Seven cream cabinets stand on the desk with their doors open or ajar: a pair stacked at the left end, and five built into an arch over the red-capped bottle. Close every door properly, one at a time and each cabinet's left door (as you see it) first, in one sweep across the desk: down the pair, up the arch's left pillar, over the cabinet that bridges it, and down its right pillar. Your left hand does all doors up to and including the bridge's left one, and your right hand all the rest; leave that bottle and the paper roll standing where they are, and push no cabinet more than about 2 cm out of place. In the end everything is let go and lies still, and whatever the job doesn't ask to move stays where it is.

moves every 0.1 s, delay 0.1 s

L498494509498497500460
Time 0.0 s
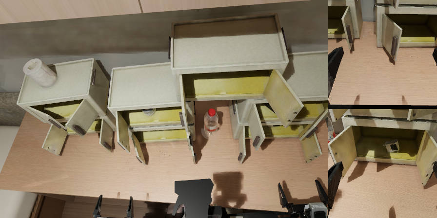C560 R579713287494506600600496506112 L422710277506505600600497494111

L496488519495494501460
L490487529492491501460
L485487535490489501460
L485490536489491501460
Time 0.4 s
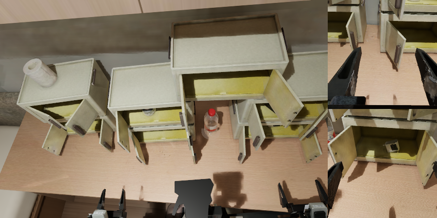C560 R579713287494506600600496506112 L421705282502506600600498498066

L478492536490490501460
L475494536491491500466
L475495535492493499480
L464496533493489499500
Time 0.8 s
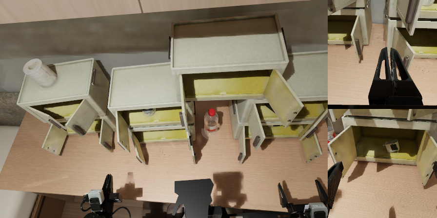C560 R579713287494506600600496506112 L416699296495515599600500505002

L466497532494492499500
L465498531494492499500
L466499530494494499500
L467500529495496499500
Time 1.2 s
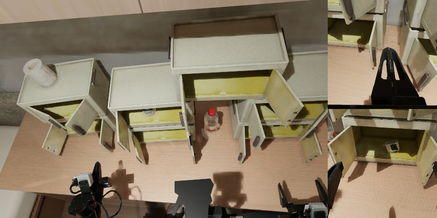C560 R579713287494506600600496506112 L405696306487520597599500513000

L465501527496496499500
L463502526496496498500
L462502526496496498500
L462503525497496499500
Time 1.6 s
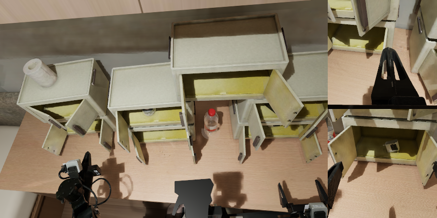C560 R579713287494506600600496506112 L394694316485522596599501515000

L462504524497496499500
L462505524497497499500
L462505523498497499500
L461507523498497498500
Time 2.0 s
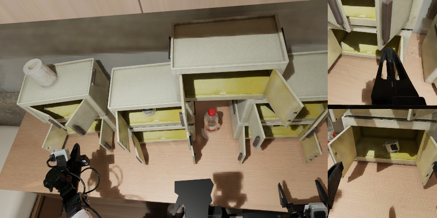C560 R579713287494506600600496506112 L382692324483524596598502518000

L461508522498498498500
L461507522
L460508521
L460509521499497499500
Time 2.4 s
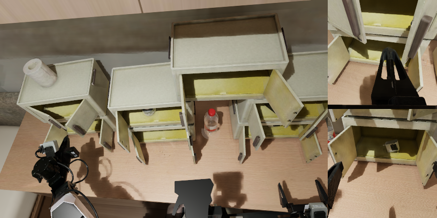C560 R579713287494506600600496506112 L371693331482524595598501518000

L461510521
L462511522
L462511523500499499500
L463513523
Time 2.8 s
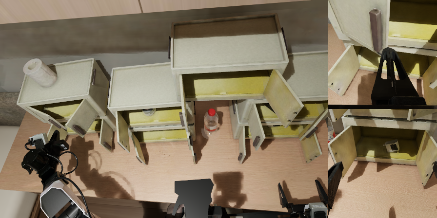C560 R579713287494506600600496506112 L357693340480523595598502520000

L470513526500499499500
L476512530
L489511536500502499500
L500511539500504499500
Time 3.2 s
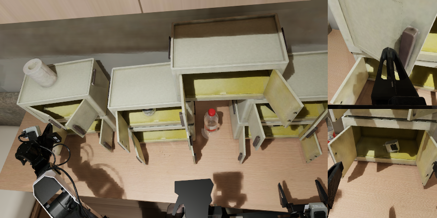C560 R579713287494506600600496506112 L347694349480521596598503520000

L504511535500504498500
L503510530500503498500
L501508520
L500507513
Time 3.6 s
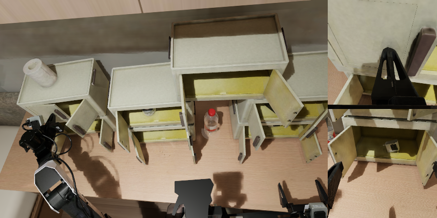C560 R579713287494506600600496506112 L347695361484520597599502516000

L504505496498501499500
L508503482498502499500
L514501471497502499500
L516493466498501500500
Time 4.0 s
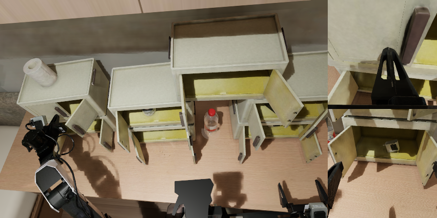C560 R579713287494506600600496506112 L350699359487523596599500513000

L518490466499501500500
L521491467499501501500
L524493467499501501500
L525493469499502500500
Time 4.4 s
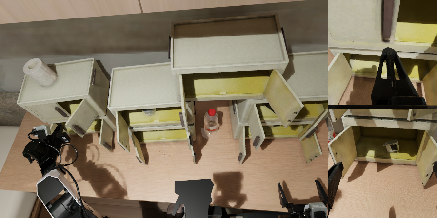C560 R579713287494506600600496506112 L358698348490527596599500511000

L526493470499502500500
L527495471499502501500
L528496473
L530496478500502500500
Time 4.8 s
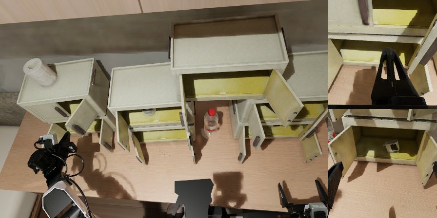C560 R579713287494506600600496506112 L369698338494529595600499507000

L534497482500504500500
L535499494500505500500
L534500504500505500500
L525501516500505500500
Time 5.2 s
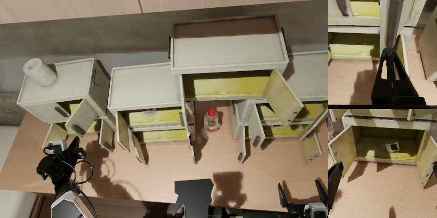C560 R579713287494506600600496506112 L380699333497530595600499503000

L517502524500505500500
L500503529501503500500
L487507532
L477509533
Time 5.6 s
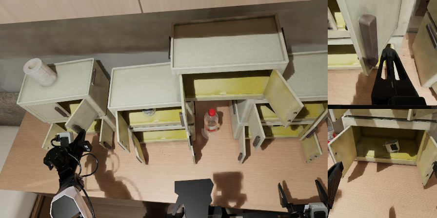C560 R579713287494506600600496506112 L384697341501528596600500498000

L473510533499499499500
L474511530500499499500
L481511519
L487511517
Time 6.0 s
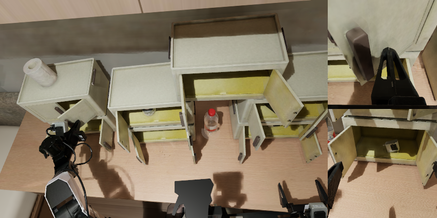C560 R579713287494506600600496506112 L376698352501527596600501498000

L489507518
L491506518500499499500
L493507516
L495506512
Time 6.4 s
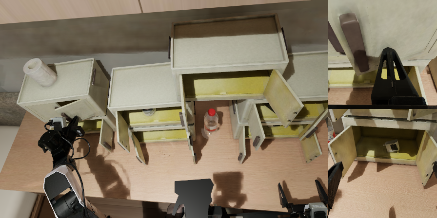C560 R579713287494506600600496506112 L373699357501526596600501499000

L496504510500500499500
L497504509
L497504509
L498504509
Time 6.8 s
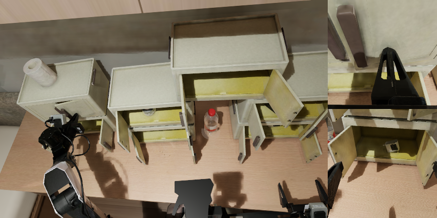C560 R579713287494506600600496506112 L372700361501526597600500499000

L498503509501500500500
L498504507
L498504504
L498503502
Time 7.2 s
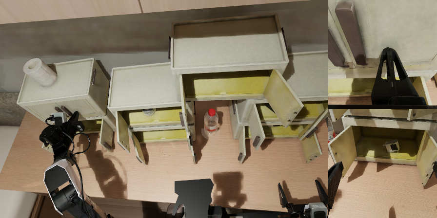C560 R579713287494506600600496506112 L371700363501525597600501498000

L498502502
L498502502
L498503502
L499503501
L499502501
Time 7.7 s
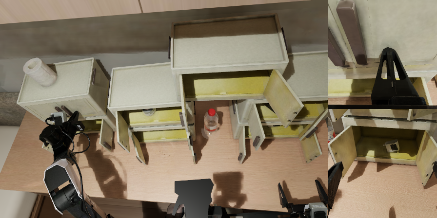C560 R579713287494506600600496506112 L371700364501525597600500498000

hold
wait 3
L499501495
L498502491499500499500
L489505482498499499500
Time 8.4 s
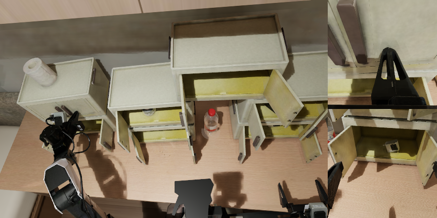C560 R579713287494506600600496506112 L371701364502525597600500498000

L480504475499498500500
L469505475500496501500
L462505479500495501500
L458507484500495501500
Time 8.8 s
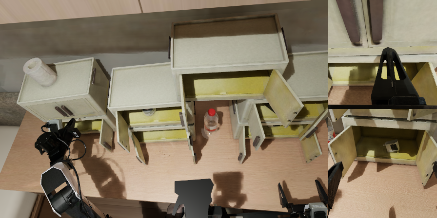C560 R579713287494506600600496506112 L365704357501527596600498500000

L457510486499496501500
L457511487500496500500
L457512487500495500500
L457514487500495500500
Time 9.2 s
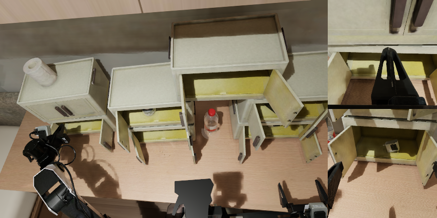C560 R579713287494506600600496506112 L351707352497527596600499504000

L458513488500496500500
L457513487500496500500
L457514487500496501500
L458515486500496501500
